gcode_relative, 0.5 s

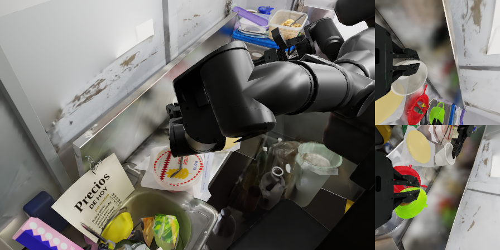R 439 0 154, 64 57 -52, 74 -64 21, 8. L 439 339 151, 85 -31 -42, -34 -94 -1, 7. Camera -159 757 740, 57 -46 -68, -62 -78 0

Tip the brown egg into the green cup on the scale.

T1 G91 G1 X43.1 Y-56.9 Z-13.8 A0.0 B-0.1 C-9.0 S0.0
T2 G91 G1 X-7.7 Y21.1 Z-19.0 A-3.6 B7.4 C11.9 S0.0
